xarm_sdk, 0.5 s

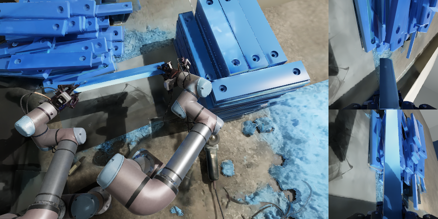R 536 -347 326, 72 41 -55, 62 -3 79, 26. L 560 87 330, 61 -61 -50, 61 -3 79, 27. Camera 58 -217 1265, 27 -8 -96, -30 -95 0
right.set_servo_cartesian([535.7, -347.0, 326.3, 125.0, -16.0, 108.8])
right.set_gripper_position(257)
left.set_servo_cartesian([560.2, 87.4, 330.1, 122.3, 21.1, 57.7])
left.set_gripper_position(257)

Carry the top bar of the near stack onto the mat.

right.set_servo_cartesian([551.2, -323.8, 300.9, 124.7, -16.4, 109.4])
right.set_gripper_position(4)
left.set_servo_cartesian([571.2, 110.1, 304.4, 122.8, 20.3, 59.5])
left.set_gripper_position(0)
